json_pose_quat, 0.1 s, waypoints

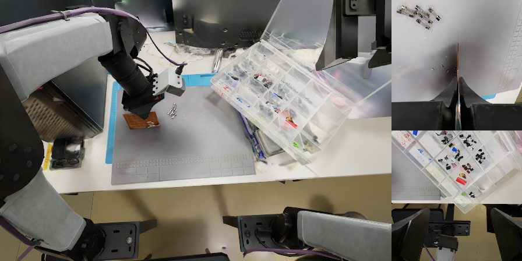R 271 -272 308, 46 1 -89, 2 -100 0, 87. L 313 111 64, -18 -33 -93, -98 -4 20, 2. Camera 56 -5 543, 39 -4 -92, -5 -100 3
{"right": {"position": [0.271, -0.272, 0.308], "rotation": [0.000, -0.972, -0.011, -0.235], "gripper": 0.087}, "left": {"position": [0.313, 0.111, 0.064], "rotation": [0.186, 0.721, -0.665, 0.048], "gripper": 0.002}}

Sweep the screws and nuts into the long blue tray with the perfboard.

{"right": {"position": [0.270, -0.272, 0.307], "rotation": [-0.001, -0.972, -0.008, -0.234]}, "left": {"position": [0.367, 0.123, 0.064], "rotation": [0.168, 0.724, -0.668, 0.049], "gripper": 0.000}}
